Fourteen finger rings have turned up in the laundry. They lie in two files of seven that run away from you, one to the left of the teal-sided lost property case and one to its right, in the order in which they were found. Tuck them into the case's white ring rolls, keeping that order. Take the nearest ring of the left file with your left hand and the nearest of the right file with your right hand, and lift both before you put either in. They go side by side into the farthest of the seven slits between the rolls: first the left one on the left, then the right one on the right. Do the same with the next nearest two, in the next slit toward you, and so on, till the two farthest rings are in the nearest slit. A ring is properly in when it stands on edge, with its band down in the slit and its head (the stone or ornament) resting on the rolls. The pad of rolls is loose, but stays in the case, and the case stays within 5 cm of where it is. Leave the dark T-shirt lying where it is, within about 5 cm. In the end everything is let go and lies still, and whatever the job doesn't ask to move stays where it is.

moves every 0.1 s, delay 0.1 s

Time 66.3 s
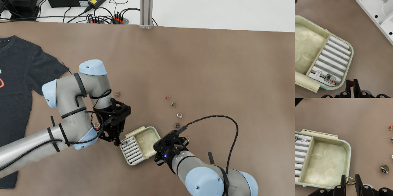C566 R518694288480584551582486556018 L476697288523577440435466432009

R491502499505504509490 L511500503503511485492
R492501499505504508490 L510500503503510486492
R492501499504503508490 L509500502502509487492
R493501499504503507490 L509500502502508488492
R494502500503503507490 L508500502502507489492
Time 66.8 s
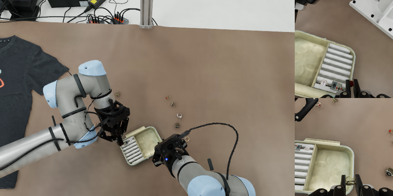C566 R516694288475579556585490552018 L479698288527575439424478439009

R494502500503503506490 L508499502502507490492
R495502500502502506490 L507499502502506491492
R495502499502502505490 L507499502502506492492
R496502499502501504490 L506499502502505493492
R496501499502501504490 L506499502501504494492
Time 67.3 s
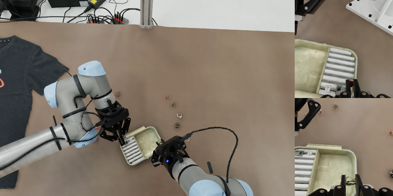C566 R515694288471576559587494550018 L480698289530573439419486444009

R496501499502501504490 L505499501501504494492
R496501499502502504490 L506499501501504494492
R496502499502502504490 L506499501502505493492
R496502499502502504490 L506499501502505493492
R496502499502502504490 L506499501502505493492
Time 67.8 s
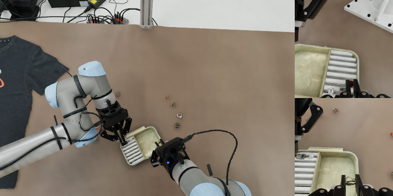C566 R514694288469573561588497548018 L482698289532572438415492447009

R495501499502502504490 L506499501502505493492
R495501499502501504490 L506500501502505493492
R495501499501501504490 L505499501501504494492
R496501499 L504499501501503496492
R497501499 L503499500
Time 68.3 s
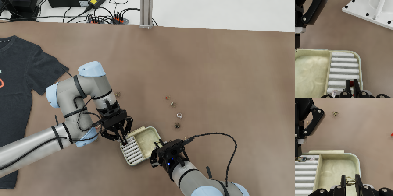C566 R513694288467571562588500547018 L483699289534571438413499451009

R498501499 L503499501
R498501499 L503499500
L502499500
L502499500
hold
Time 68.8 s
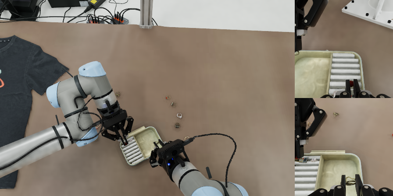C566 R512694288466571562588501547018 L483698289534571438412500452009

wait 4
L499501500
L499502500
L499503499500499500492
L499504499
L499504499
L499505499
L498505499
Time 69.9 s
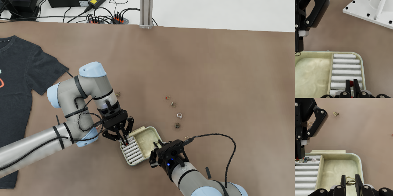C566 R512695288467571562588501547018 L484699289534571438413500451009

L498505499500499500492
L498505500
L498505500
L498505500
L498505500
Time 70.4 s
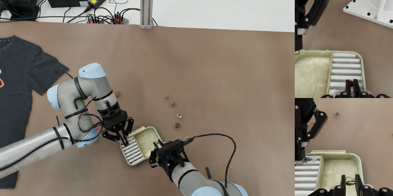C566 R512695288467571562588501547018 L484700289535571438413500451009

L499505500
L499504500
L499504500
L500504500
L500504500
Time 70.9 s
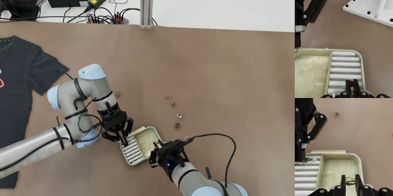C566 R512695288467571562588501547018 L483701288535571438413500451009

L500504500
L500504501
L500503501
L500502501
hold
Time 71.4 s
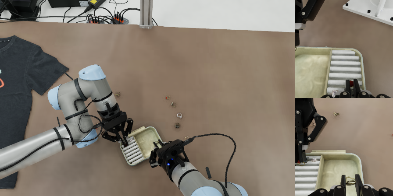C566 R512695288467571562588501547018 L483702288535571438413500451009

hold
hold
hold
R497497500 L501500500500500500514
R494495500 L501500500500500500506
R489491501 L500500500500500500506
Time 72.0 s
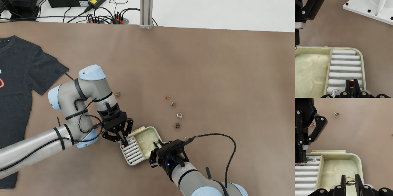C566 R512694288467571562588501547018 L483703289535571439413500451009

R485488501 L500500500500500500506
R486489501 L500500500500500500505
R487490501 L499494500500500500495
R488492500 L497488500
R490494500 L496484500
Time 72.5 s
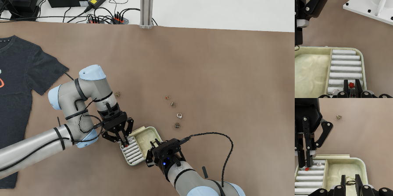C566 R508692289467571562588501547018 L484702289535571438413500451015

R491495500 L491482502501498502517
R493497500 L487482503502497503517
R494498500 L484483504503495505516
R494498500 L481483505504494506516
R494499500 L480484505505494506510
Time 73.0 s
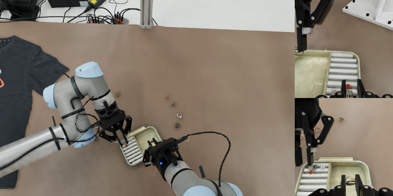C566 R506690289467571562588501547018 L481697289534573441414499449032

R495500500 L479484505505494506500
R496500500 L482486505504495506500
R495501500 L481487505508495506500
R493502500 L480487506513496506500
R492502500 L480488506515496506500
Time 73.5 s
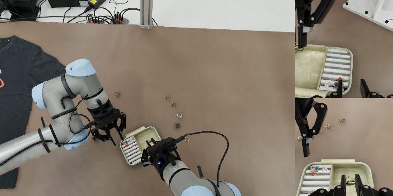C566 R505690289466571562588501547018 L476692290533578447417497444031

R490503499 L478490506520500505500
R489504499 L478493506524504503500
R488505499 L477497505526509501500
R487506499 L476499506527513500500
R487507500 L476503506526517499500
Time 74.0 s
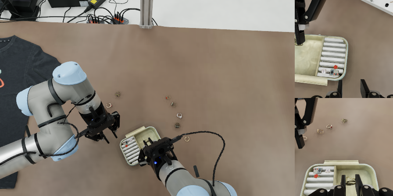C566 R502691289466570562588501547018 L469690292529589466416507447031

R487507500 L476506506525519499500
R487507500 L477509505524522498500
R487507500 L478511505522523498500
R487507499 L479512504521525497500
R487508499 L480513504519526497500
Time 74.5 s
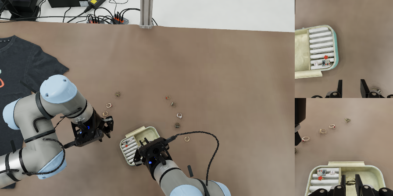C566 R498693289467571562588501547018 L463693294525595484407519469031

R487508499 L480514504518528497500
R487508499 L481514504516528497500
R490506499 L485511503512522498500
R491506499 L485510503511521498500
R491505499 L486509502509520498500
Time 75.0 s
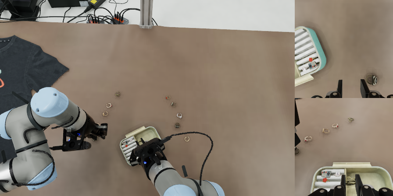C566 R495695289467571562588501547018 L458696295525597493403525499031

R492505499 L487509502508519498500
R492505499 L487508502508519498500
R492505499 L488508502507518498500
R492505499 L488509502507517498500
R493504499 L489508502506515499500
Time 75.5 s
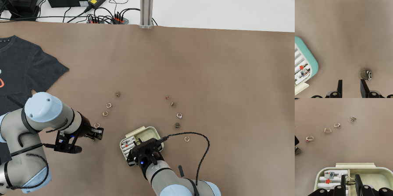C566 R493696289467571562588501547018 L454699295526596496406526520031

R493504499 L490508502505514499500
R494504499 L490507501505513499500
R494503499 L491506501504512499500
R495503499 L492506501504511499500
R495503499 L492505501503510499500
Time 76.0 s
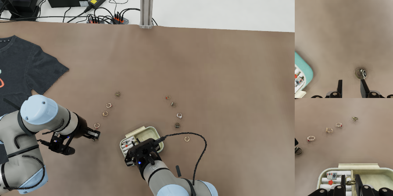C566 R491697290467571562588501547018 L452701296527596497410526534031

R496503499 L493505501503509499500
R496502499 L494504501502507499500
R496502499 L494504501502507499500
R497502499 L494503501502506500500
R497502499 L494503502502506500500
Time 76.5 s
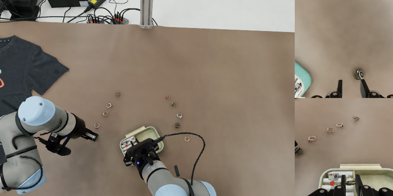C566 R490697290467571562588501547018 L451702296528596498413526543031

R497502499 L494503502502505500500
R497502499 L494503502502505500500
R497502499 L495503502502505499500
R497502499 L495503502502505499500
R497502499 L495503502502505499500
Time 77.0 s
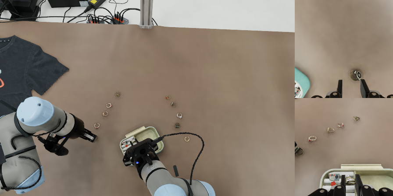C566 R489698290467571562588501547018 L450703296528596498416526548031

R497502499 L494503502502506499500
R497502499 L494503502502506500500
R497502499 L494503501502506500500
R497502499 L495502501501505500500
R497502499 L496502501501503500500
